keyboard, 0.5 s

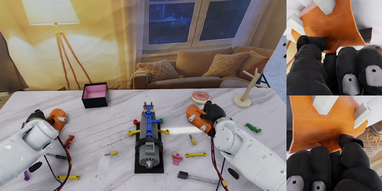R 280 636 523, -50 71 50, -71 0 -71, 11, tips -49 -119 188, -39 -136 194, -50 -116 104, -25 -109 113, -14 -106 108. L -468 635 487, 14 73 67, -98 -1 21, 9, tips -13 127 204, -5 132 199, -23 116 122, -2 109 119, 11 106 111. Camera 703, -1 70 71, 100 2 0

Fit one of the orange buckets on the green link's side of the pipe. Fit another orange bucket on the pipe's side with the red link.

R> a9 r35 s2 k5 e1 j6 x11 thumb 1 -1 -1 index 1 1 -1 L> d27 r37 k3 e1 l8 x9
